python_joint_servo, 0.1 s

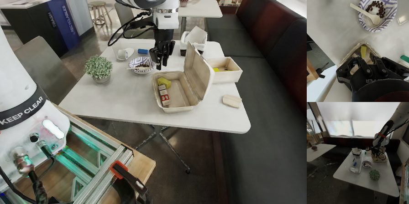R joints 2 19 -16 -139 14 154 73, 460 -129 105, -4 2 -100, 99 -16 -5, 38. Camera -40 -398 442, 60 38 -70, 51 -86 -2
arm.servo_j([0.042, 0.339, -0.288, -2.419, 0.242, 2.693, 1.269])
arm.gripper.move(0.038)

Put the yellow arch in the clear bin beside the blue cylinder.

arm.servo_j([0.017, 0.400, -0.280, -2.404, 0.286, 2.748, 1.274])
